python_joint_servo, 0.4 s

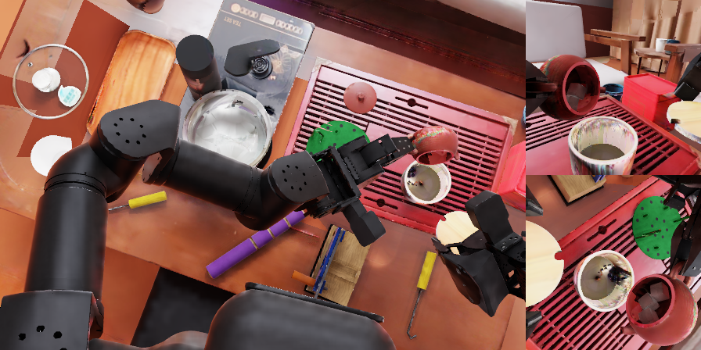R joints -59 -88 106 -126 -62 24 -3, 302 -288 159, 35 35 -87, 71 -71 0, 85. L joints -60 16 -116 -96 -7 36 16, 427 -166 181, 56 -74 -36, -28 24 -93, 8. Camera 156 37 1252, 15 3 -99, 21 -98 0
right.servo_j([-1.037, -1.528, 1.850, -2.192, -1.084, 0.426, -0.051])
right.gripper.move(0.085)
left.servo_j([-1.047, 0.279, -2.019, -1.683, -0.122, 0.634, 0.273])
left.gripper.move(0.008)

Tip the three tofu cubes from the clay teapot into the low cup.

right.gripper.move(0.072)
left.servo_j([-1.117, 0.202, -2.154, -1.688, -0.334, 0.766, 0.175])
left.gripper.move(0.000)
